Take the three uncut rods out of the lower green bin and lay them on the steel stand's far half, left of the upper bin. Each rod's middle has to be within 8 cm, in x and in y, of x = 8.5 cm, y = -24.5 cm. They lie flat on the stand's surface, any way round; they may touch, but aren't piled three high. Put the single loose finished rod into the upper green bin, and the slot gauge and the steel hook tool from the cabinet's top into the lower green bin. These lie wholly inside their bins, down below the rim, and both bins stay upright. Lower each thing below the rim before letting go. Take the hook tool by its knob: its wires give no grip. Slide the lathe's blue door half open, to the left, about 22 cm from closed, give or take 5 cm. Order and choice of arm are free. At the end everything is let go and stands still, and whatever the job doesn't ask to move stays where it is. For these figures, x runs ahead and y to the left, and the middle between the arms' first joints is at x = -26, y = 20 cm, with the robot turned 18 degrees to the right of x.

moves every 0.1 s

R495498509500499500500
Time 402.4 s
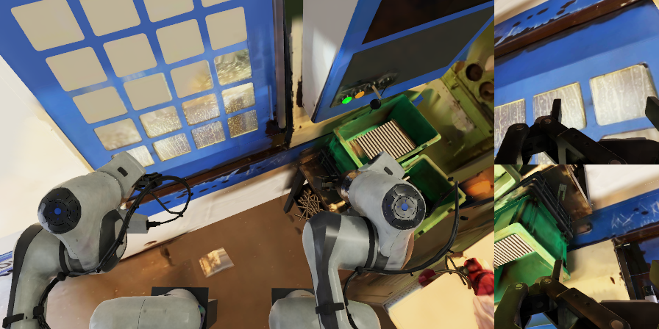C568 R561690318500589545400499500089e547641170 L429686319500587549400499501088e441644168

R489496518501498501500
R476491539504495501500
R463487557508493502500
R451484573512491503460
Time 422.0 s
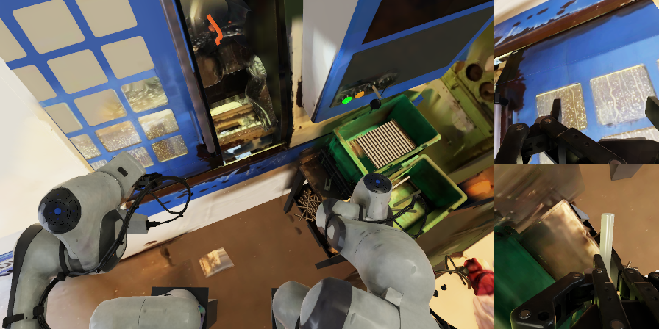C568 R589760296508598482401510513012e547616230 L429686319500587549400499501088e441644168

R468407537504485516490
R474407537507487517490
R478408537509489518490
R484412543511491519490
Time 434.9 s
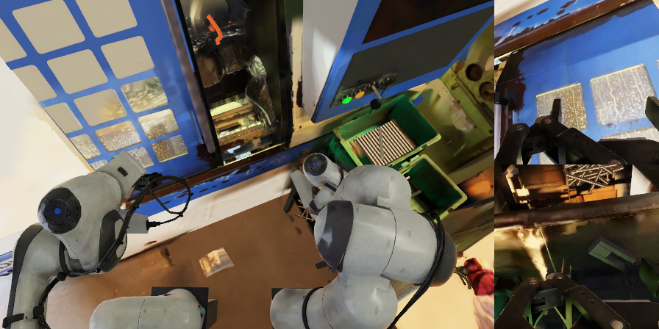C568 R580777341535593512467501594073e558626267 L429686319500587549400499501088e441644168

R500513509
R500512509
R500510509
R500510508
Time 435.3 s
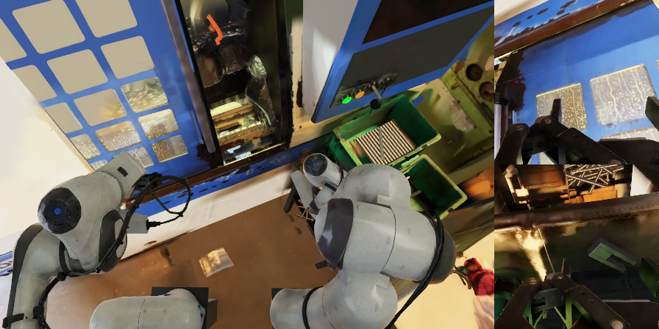C568 R580778342535593512467501594073e558626268 L429686319500587549400499501088e441644168

R500509508
R499510508
R499509507
R499507505
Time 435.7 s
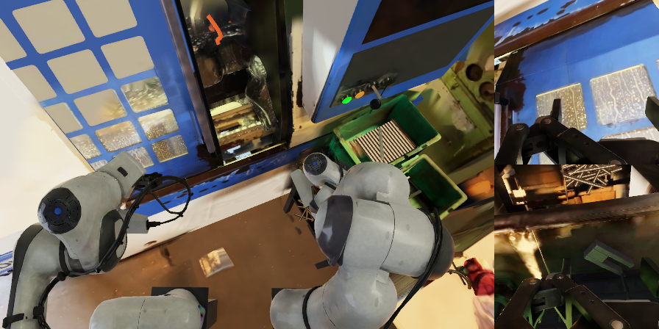C568 R580779343534593512467500594073e558627270 L429686319500587549400499501088e441644168

R500504503
hold
hold
R500497499
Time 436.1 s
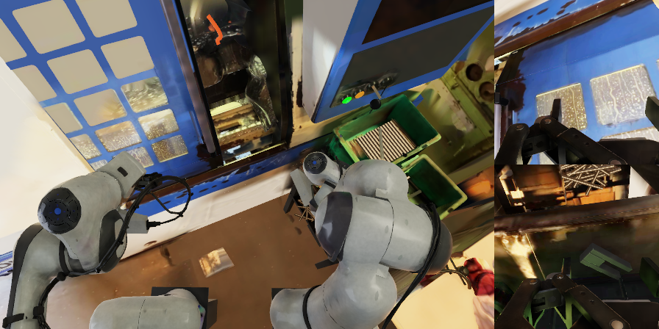C568 R580781344534593511467501594073e559628272 L429686319500587549400499501088e441644168

R500497498
R500497498
R500497498
R500497498
R500497498
R500497498
R500497498
R500497498
R500498497
R500499497
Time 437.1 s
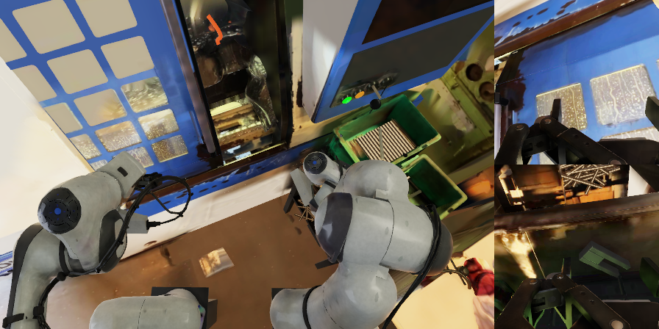C568 R580780344534593512467500594073e559628271 L429686319500587549400499501088e441644168

R500500497
hold
hold
R500501501
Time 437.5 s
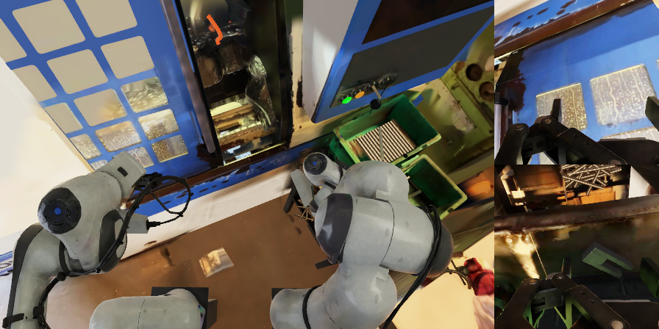C568 R580780343534593512467500594073e559628271 L429686319500587549400499501088e441644168

R500502501
R500503501500500499460
R500503501500500499460
R500503501500500500460
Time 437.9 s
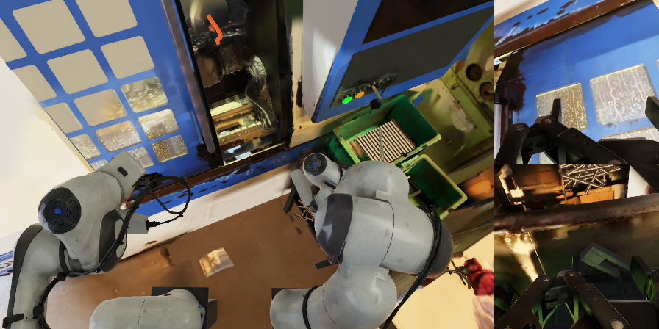C568 R580779344534593513466499594049e559627270 L429686319500587549400499501088e441644168

R500504500499500500460
R500500500500500500500
R500500500500500500509
R500500501500500500523
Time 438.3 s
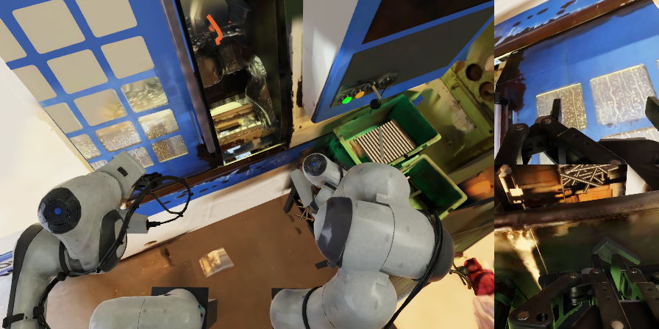C568 R580778343535593514466499594016e558626269 L429686319500587549400499501088e441644168

R499500501500500500525
R499500501500500500512
hold
hold
